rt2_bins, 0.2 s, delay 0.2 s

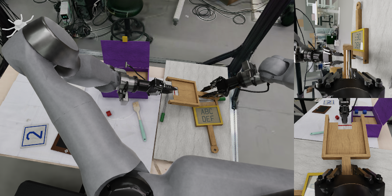R 467 -10 95, -15 77 -63, 98 19 0, 22. L 441 119 141, 17 -93 -34, -6 33 -94, 19. Camera 6 173 872, 46 7 -88, 15 -99 0

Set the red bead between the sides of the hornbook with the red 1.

0 128 128 128 128 128 128 254 123 140 128 137 123 122 150
